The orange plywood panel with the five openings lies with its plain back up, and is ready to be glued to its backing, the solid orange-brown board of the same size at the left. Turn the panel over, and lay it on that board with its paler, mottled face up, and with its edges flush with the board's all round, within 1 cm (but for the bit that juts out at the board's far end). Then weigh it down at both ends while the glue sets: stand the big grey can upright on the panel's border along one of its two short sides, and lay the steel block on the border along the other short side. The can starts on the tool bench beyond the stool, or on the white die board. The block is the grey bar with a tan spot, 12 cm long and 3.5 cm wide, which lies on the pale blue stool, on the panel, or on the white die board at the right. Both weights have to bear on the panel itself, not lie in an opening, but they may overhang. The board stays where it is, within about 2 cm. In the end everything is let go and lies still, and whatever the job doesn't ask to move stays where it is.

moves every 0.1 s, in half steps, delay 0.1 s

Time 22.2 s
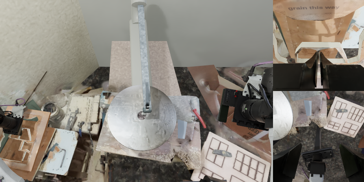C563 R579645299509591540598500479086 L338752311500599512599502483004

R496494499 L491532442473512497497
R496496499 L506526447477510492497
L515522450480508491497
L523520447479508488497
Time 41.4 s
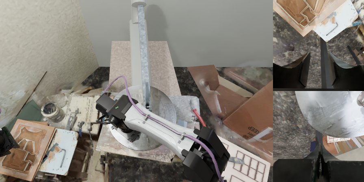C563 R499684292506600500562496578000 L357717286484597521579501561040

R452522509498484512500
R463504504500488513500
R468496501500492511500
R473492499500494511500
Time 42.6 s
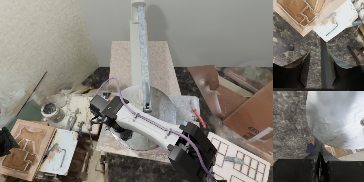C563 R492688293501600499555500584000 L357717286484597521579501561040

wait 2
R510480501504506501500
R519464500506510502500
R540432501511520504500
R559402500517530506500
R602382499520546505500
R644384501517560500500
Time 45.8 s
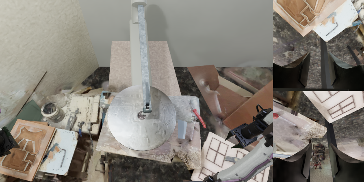C563 R622738294489599488538493408041 L357717286484597520579501561040

R603626453506560489514
R603628453506558487505
R590618455508554488500
R581608456508550488500
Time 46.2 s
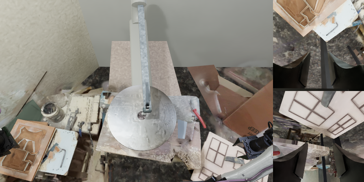C563 R640758287493600494510495401057 L357717286484597520579501561040

R562588462507542492500
R549574468505536493500
R528554474504528495500
R514540479503522499500
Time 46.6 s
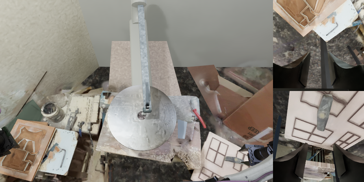C563 R652771283498600499491499400057 L357717286484597520579501561040

R500528483499516502500
R496522486499512502500
R490516486499510504500
R486516485499510504500
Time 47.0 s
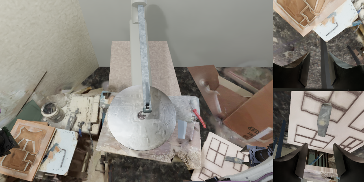C563 R654773282501600501487501401057 L357717286484597520579501561040

R484516484498510506500
R485516482498508506500
R483514483498508506500
R486510487499504504500
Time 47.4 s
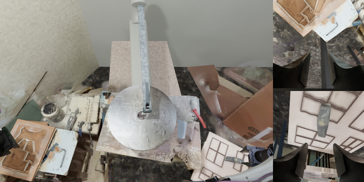C563 R654774282500600501484501401057 L357717286484597520579501561040

R490504492
R491502497
R489502496
R492500497
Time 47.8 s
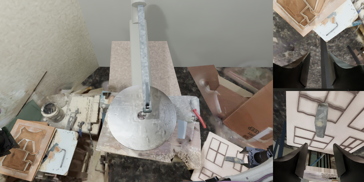C563 R653775281500600500483500402057 L357717286484597520579501561040

R496500499
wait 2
R502510501
R500520500
R502542501
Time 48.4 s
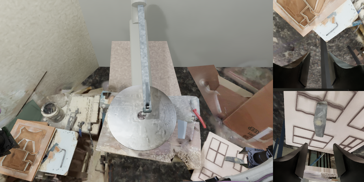C563 R652775280499600500483500402057 L357717286484597520579501561040

R506558502
R513562505501496498500
R517552506
R521540507501496496500
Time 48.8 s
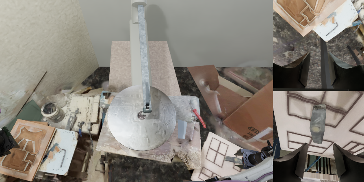C563 R650785279496600499483499402057 L357717286484597520579501561040

R521530507502496494500
R519524507502496494500
R515520505
R517518506
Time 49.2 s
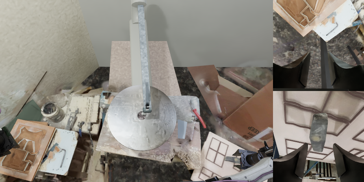C563 R651791279497600499483499402057 L357717286484597520579501561040

R517518506
R517516506
R517516506
R515514505
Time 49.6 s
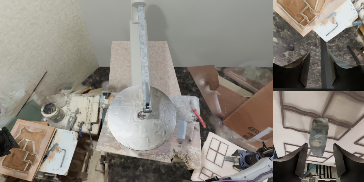C563 R651794279497600500483499402057 L357717286484597520579501561040

R515508505
R515502505
R517500506
R517498506
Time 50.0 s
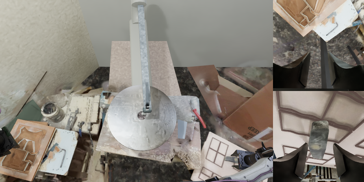C563 R651795280498600500483499401057 L357717286484597520579501561040

R511498504
hold
hold
hold
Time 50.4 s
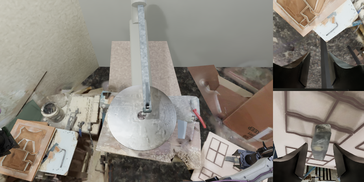C563 R653795280499600500484500401057 L357717286484597520579501561040

hold
hold
hold
R498500499499500502460
R498500499499500502460
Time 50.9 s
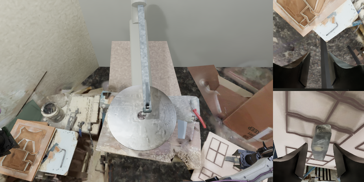C563 R653795280499600500484500401050 L357717286484597520579501561040

R498500499499500502460
R495500496499500502466
R494500498499500502466
R495500496499500502466
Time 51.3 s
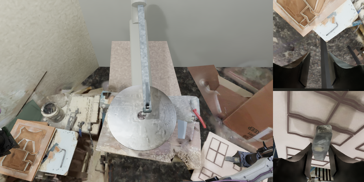C563 R653795280500600501485501401035 L357717286484597520579501561040

R502494501
R509488503501500498490
R521478507501500496490
R534466512503500492490
R560442521505500487490
R586416532507500479490
R586378545505492479490
R582344556505486479490
R533316562500470487490
R481312567494458498490
R429322564487448506490
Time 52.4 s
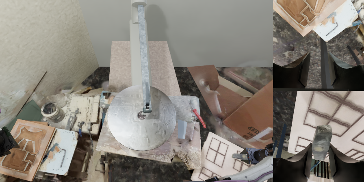C563 R659779285504600503491503400035 L357717286484597520579501561040

R400334556483446511490
R388340537481446512490
R391340526482446511490
R395336521483446505490
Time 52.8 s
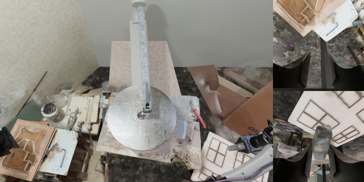C563 R641757295496600498520498402035 L357717286484597520579501561040

R397334521485444501490
R390336519485442499490
R385340515487442500490
R380344505488442498490
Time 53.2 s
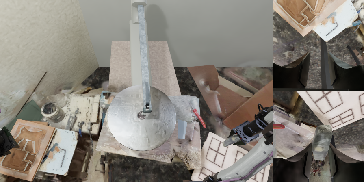C563 R624736301495600492548495412035 L357717286484597520579501561040

R377346495488444498490
R374350486490444499490
R371352481492444499490
R368356471494444498490
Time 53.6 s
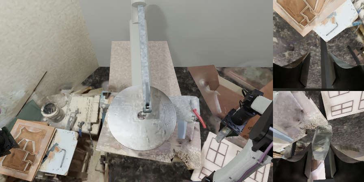C563 R604716305498599490572495431035 L357717286484597520579501561040

R366360464494444498490
R363366456496442499490
R363372450498442499490
R361378443501440498490
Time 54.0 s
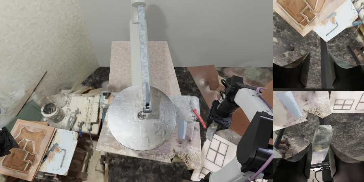C563 R582696306501600493590496458035 L357717286484597520579501561040

R359382438503438499490
R364390436504434499490
R369396439509434499490
R375402450513434500490
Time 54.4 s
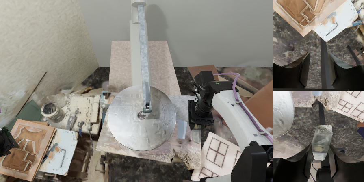C563 R558681300504600496600496494035 L357717286484597520579501561040

R377406459518434502490
R378418462518436502490
R377428464518436504490
R371448468516434503490
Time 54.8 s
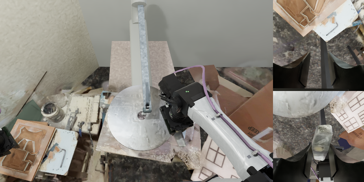C563 R535671294502600504594497534035 L357717286484597520579501561040

R364468476512434502490
R360512489504436499490
R360542500501440498490
R381564514498452499490
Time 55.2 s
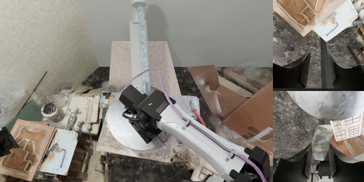C563 R512670289500600504575497566035 L357717286484597520579501561040

R390572525499460504490
R411562530499470508490
R425550527500476511490
R442528520502482513490
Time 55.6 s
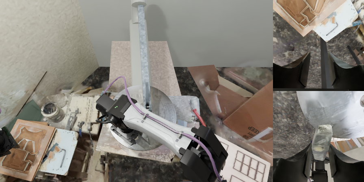C563 R498685291506600498561498579035 L357717286484597520579501561040

R453510513504486514490
R463494508504492512490
R468486506506494513490
R473482503505496510490
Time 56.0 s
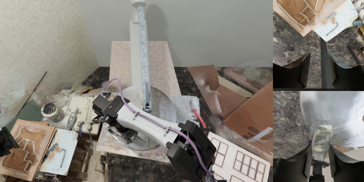C563 R495690293506600497557500582035 L357717286484597520579501561040

R478482503505496510490
R478482503505496510490
R480484502505496510490
R480484502506498508490
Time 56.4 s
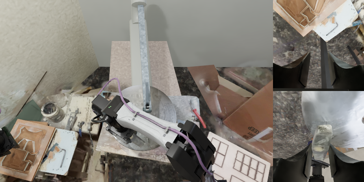C563 R494690293505600497556500583035 L357717286484597520579501561040

R484486503504498508490
R490486505504500506490
R494490504
R499492502
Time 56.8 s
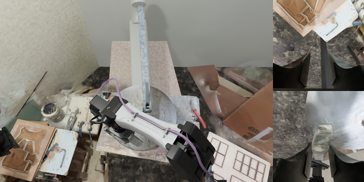C563 R492689293502600498555500583035 L357717286484597520579501561040

R499492502
R501492503
R502492501
R502492501
R502494501
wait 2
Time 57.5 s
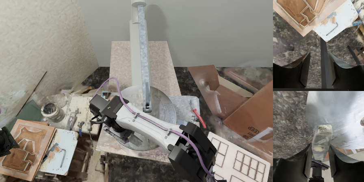C563 R491688293501600499555500583035 L357717286484597520579501561040

hold
R502504501
R503504499
R503502499
R502502501
R502502501
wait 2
R503516499
R503530499
R503548499
R503558497
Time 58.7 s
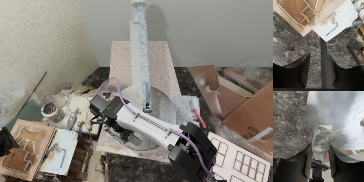C563 R491689293500600499555500583035 L357717286484597520579501561040

R501558498
R500552500
R500550500
R503550499
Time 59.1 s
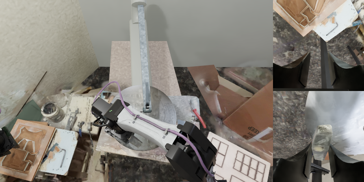C563 R491694293499600500555500583035 L357717286484597520579501561040

R503550497496500494490
R506552496496500494490
R508554496494500494490
R508554494494500494490
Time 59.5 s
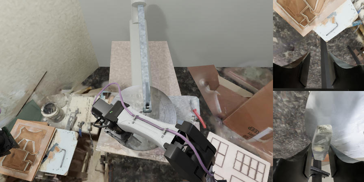C563 R491696294498600501555500583035 L357717286484597520579501561040

R508550494494500494490
R508544494494500492490
R510538495494500492490
R510534495494500492490
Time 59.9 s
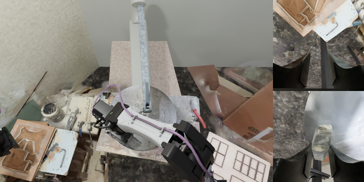C563 R491699294498600501555500583035 L357717286484597520579501561040

R510532495496500494490
R508532494496500494490
R510528495496500494490
R508520496496500494490
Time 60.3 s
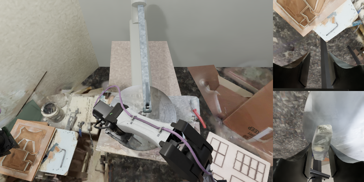C563 R491701293499600500555500583035 L357717286484597520579501561040

R505508498
hold
hold
hold
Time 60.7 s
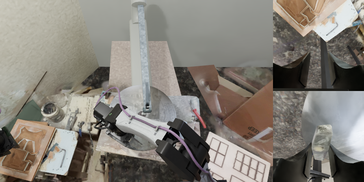C563 R492703293501600499555500583035 L357717286484597520579501561040

R500498500500500500524
R500498500500500500524
R500498500500500500522
hold
hold
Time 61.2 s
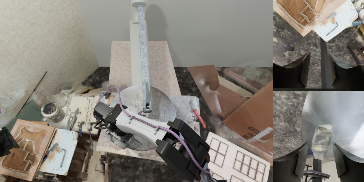C563 R492703293501600499555500583058 L357717286484597520579501561040

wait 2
R497490501501500503500 L514490503501508498500
R495482502502500505500 L527478507501516498500
R492460506507500511500 L553454512503532499500
R486438510511500517500 L578436519504546499500
R499400508517506523500 L608420519505562498500
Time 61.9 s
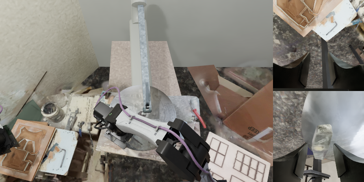C563 R491702293500600500555500583058 L360713288483596523584502554040

R517374506521514526500 L627412519504572495500
R562364492520528522500 L641410515501578492500
R598370486516540516500 L645410510499578491500
R627380481512550508500 L642412507497578490500
